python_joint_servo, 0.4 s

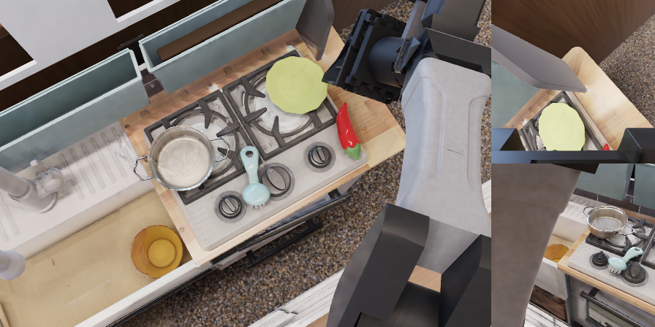R joints -49 111 84 -39 -29 2, 332 -256 90, 60 5 -80, -55 -70 -46, 35. Camera 150 -1 767, 21 -12 -97, -50 -87 0
arm.servo_j([-0.859, 1.932, 1.467, -0.682, -0.510, 0.035])
arm.gripper.move(0.035)

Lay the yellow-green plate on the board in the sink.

arm.servo_j([-0.876, 1.975, 1.464, -0.679, -0.528, 0.052])
arm.gripper.move(0.036)
